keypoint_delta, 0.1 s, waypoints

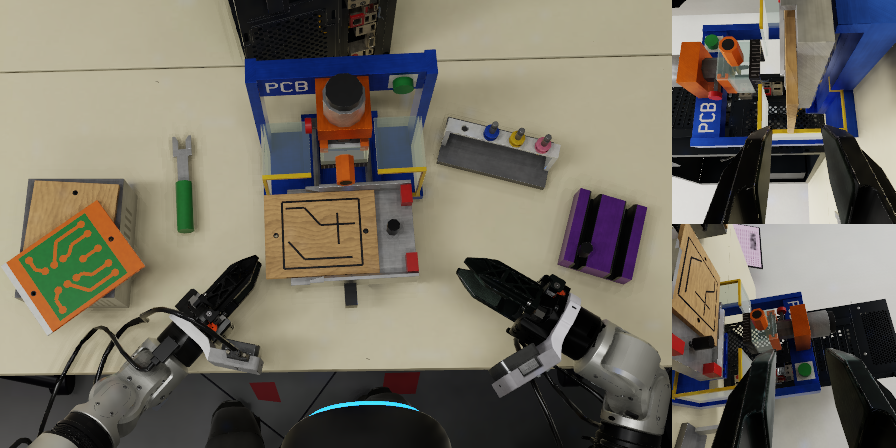R 135 754 171, -86 -3 52, 9 -99 10, 29. L -97 869 202, 65 0 76, 0 100 0, 29. Camera 938, 0 96 28, 100 0 0

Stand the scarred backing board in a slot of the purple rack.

R500500500500504500501495501 L500499502498504501498495501
